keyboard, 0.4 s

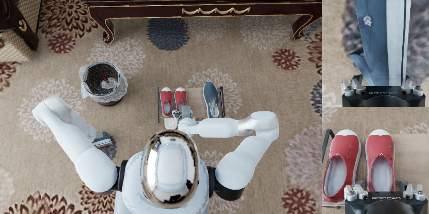R 139 1379 409, -1 84 54, 100 0 1, 72. L -480 1519 208, -34 93 -9, 27 0 -96, 76. Camera 1546, 1 96 30, 100 -1 0

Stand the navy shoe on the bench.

R> d1 r50 s31 z4 L> d7 r54 w2 i1 e1 l1 x45
